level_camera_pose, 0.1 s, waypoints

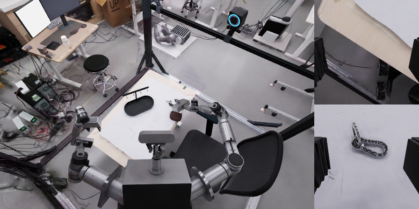R 170 1298 844, -49 60 63, 79 0 61, 63. L -452 1135 495, -2 100 2, 100 2 3, 72. Camera 1348, 1 84 53, 100 -1 0
R542825461451560563579500561063 L387784374498600502600502503072

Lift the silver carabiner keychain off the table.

R537827465442561554568499573028
